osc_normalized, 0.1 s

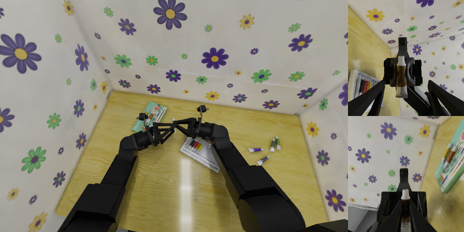R 504 14 131, 24 97 5, 18 1 -98, 11. L 482 33 133, 37 -92 8, -19 1 98, 64. Base. Camera 214 28 678, 51 -1 -86, 0 -100 1

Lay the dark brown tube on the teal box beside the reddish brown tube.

[0.000, 0.000, 0.000, 0.000, 0.000, 0.000, 1.00, 0.000, 0.000, 0.000, 0.000, 0.000, 0.000, -0.24, 0.000, 0.000, 0.000]
